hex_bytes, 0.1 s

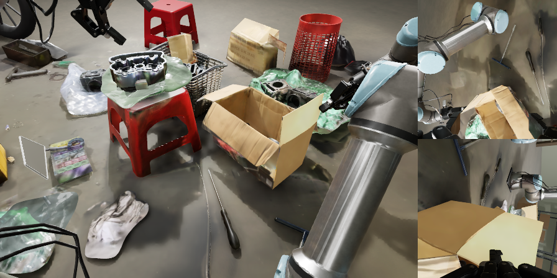R 371 493 707, -84 47 -28, -38 -87 -31, 1. L -140 187 545, 71 71 -3, -71 71 3, 88. Camera 759, 0 66 75, 100 -1 0

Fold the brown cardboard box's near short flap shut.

7CC8098308528007E7FF080080080080080080000E
